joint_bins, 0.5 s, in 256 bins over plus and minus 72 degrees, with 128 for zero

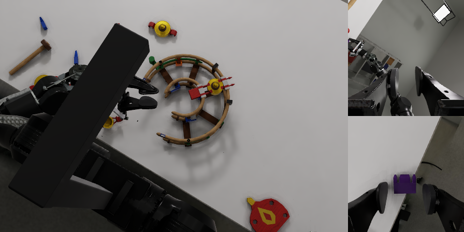R joints -2 72 -61 62 -44 18 13, 97 -515 13, 7 -17 -98, -92 -40 1, 60. L joints 3 -45 25 102 22 -12 -53, 222 67 244, 29 -94 18, 57 32 76, 29. Camera 38 -107 1193, 18 11 -98, 53 -85 0

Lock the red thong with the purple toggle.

129 128 128 128 128 128 129 0 128 128 128 128 128 128 128 88
